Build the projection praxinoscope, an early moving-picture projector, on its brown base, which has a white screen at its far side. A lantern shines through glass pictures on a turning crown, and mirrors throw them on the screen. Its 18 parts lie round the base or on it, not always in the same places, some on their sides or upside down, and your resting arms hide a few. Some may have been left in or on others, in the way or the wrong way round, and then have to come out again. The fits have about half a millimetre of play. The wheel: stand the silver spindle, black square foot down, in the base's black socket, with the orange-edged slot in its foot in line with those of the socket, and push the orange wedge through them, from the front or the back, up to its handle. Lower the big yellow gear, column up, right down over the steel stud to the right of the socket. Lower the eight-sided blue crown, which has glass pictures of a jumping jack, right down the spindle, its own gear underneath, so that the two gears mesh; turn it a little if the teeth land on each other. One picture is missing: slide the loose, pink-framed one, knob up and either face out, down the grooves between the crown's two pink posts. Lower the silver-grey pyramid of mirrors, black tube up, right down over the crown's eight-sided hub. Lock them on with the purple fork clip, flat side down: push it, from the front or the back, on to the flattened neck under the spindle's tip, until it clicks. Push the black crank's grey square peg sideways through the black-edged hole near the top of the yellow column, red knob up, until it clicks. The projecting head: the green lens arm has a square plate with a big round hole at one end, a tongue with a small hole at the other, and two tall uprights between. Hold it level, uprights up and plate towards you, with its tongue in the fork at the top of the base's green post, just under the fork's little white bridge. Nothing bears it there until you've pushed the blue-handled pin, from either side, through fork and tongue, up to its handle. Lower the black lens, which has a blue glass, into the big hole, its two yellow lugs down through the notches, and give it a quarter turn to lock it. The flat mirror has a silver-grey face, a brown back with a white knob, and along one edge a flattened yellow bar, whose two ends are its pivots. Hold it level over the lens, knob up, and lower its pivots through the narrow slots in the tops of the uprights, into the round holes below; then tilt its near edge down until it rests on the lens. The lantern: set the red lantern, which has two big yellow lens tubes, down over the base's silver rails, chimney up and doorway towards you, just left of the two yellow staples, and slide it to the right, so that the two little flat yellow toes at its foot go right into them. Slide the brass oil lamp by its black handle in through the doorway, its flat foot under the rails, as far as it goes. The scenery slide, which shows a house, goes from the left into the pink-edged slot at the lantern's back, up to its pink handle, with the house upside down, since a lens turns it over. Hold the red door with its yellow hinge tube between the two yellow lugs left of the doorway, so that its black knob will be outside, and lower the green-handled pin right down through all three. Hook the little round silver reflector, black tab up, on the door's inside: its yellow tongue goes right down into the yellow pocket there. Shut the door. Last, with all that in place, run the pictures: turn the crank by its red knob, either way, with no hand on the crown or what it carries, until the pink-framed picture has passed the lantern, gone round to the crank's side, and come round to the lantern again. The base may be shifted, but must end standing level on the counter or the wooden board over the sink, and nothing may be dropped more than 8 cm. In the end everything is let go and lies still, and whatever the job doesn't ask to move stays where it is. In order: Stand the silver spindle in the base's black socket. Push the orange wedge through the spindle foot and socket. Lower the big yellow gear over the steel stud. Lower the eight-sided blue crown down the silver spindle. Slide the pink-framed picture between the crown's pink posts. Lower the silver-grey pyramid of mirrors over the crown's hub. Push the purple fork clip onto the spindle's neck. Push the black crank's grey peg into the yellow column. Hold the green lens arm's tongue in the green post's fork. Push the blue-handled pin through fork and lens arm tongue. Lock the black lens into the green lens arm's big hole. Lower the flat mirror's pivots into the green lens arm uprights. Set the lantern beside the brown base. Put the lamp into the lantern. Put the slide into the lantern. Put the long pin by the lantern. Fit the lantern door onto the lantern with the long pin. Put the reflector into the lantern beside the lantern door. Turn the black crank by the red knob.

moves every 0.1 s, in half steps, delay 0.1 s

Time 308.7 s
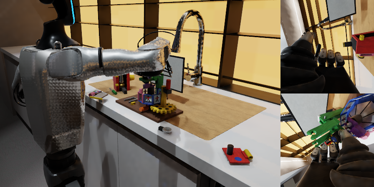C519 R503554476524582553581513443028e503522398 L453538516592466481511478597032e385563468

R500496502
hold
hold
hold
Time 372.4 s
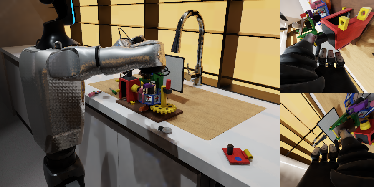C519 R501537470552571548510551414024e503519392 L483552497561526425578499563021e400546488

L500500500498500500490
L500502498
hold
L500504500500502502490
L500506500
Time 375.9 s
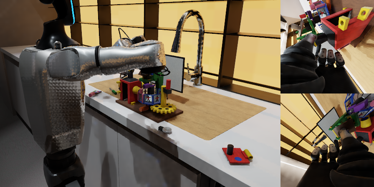C519 R501537470552571548510551414024e503519392 L485554496560525424578499562021e401547488

L506500492
L504500494
L502502496
L502500496
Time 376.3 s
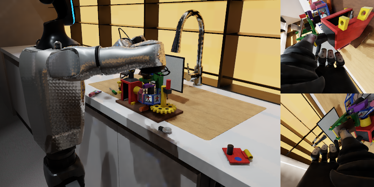C519 R501537470552571548510551414024e503519392 L485554495561525425578499563021e402547488

L502500496
L502502496
hold
hold
L500500500
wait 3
L500500500500500500516
L500500500500500500516
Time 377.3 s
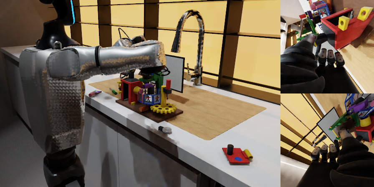C519 R501537470552571548510551414024e503519392 L486554495560526425578499562021e402547488

L500500500500500500510
hold
L500496502
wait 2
L496496506
L494496508
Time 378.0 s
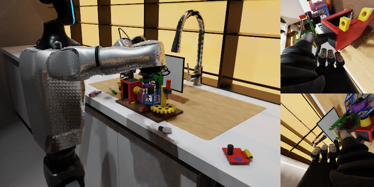C519 R501537470552571548510551414024e503519392 L486554495560526424578500562028e402547488

L486494514
L485494517
L486494514
L488494512
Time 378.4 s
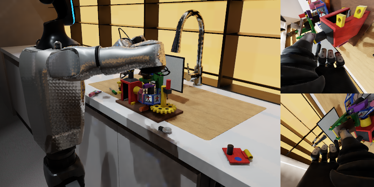C519 R501537470552571548510551414024e503519392 L484553497560526425578499562028e401547488

L488496512
L488494512
L488494512
L488494512
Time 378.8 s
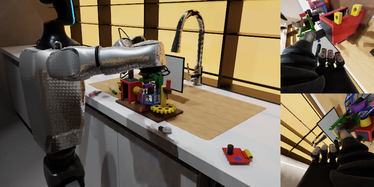C519 R501537470552571548510551414024e503519392 L482552499560526425578499562028e400546488

L490496510
L494498506
L496498502
hold
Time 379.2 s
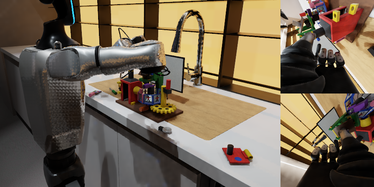C519 R501537470552571548510551414024e503519392 L481552500560526425578499562028e400546488

hold
hold
hold
hold
